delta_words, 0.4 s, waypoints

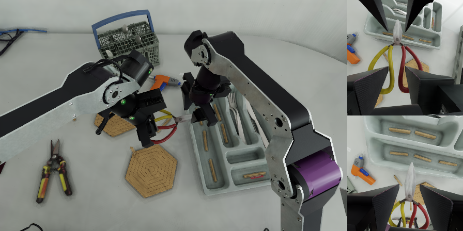R 48 500 275, -22 97 -9, 36 0 -93, 48. L -56 486 239, 34 93 10, 31 -1 -95, 35. Camera 634, 0 88 48, 100 0 0

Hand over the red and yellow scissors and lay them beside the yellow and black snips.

R right 9 up 16 near 5 tipaway 0 open 1 L left 2 up 1 tipaway 0 close 35
